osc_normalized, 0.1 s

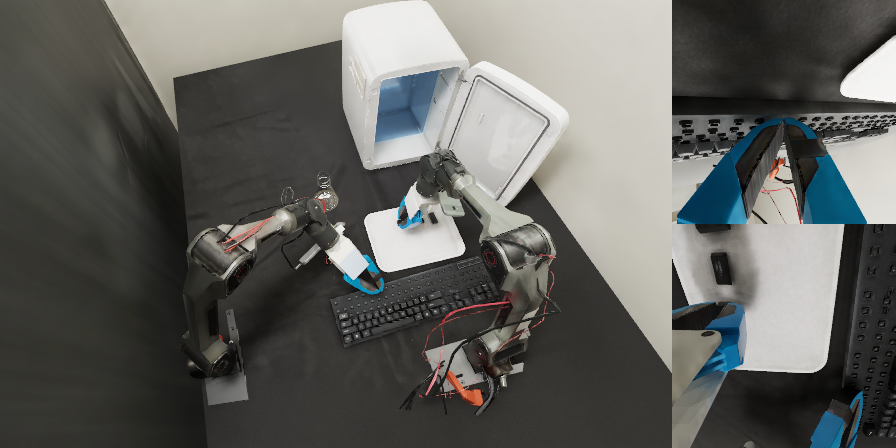R 375 -169 33, 6 2 -100, -99 -15 -6, 13. L 173 -76 31, -40 -56 -73, 64 -74 22, 0. Camera -135 26 955, 48 0 -88, -2 -100 -2

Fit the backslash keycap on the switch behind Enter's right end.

[-0.082, -0.026, 0.030, -0.006, 0.005, 0.017, 0.88, 0.000, 0.000, 0.000, 0.000, 0.000, 0.000, 1.00]
